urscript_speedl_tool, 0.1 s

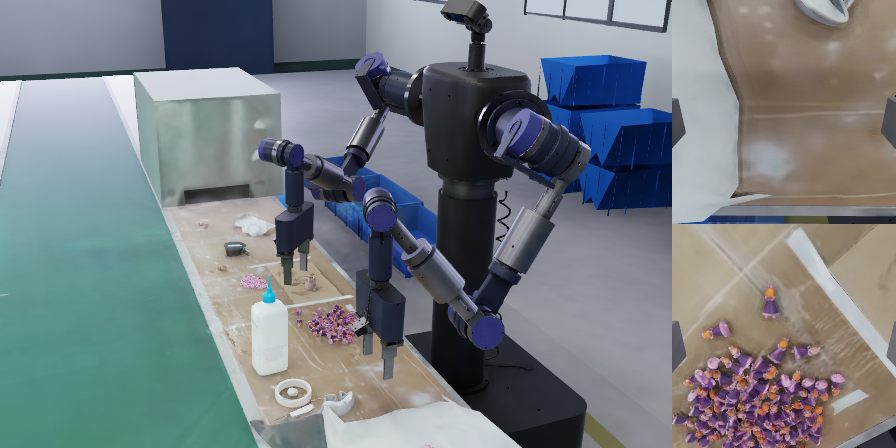R -103 766 1735, 0 100 -1, 36 1 93, 89. L 84 772 1309, 0 100 1, -36 -1 93, 90. Camera 877, 0 34 94, 100 0 0

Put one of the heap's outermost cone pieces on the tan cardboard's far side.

speedl(in_tool([-0.007, -0.026, 0.076, 0.00, 0.33, 0.13]), a=5) # right
rq_move(114) # right
speedl(in_tool([0.000, 0.000, 0.000, 0.00, 0.00, 0.00]), a=5) # left
rq_move(0) # left
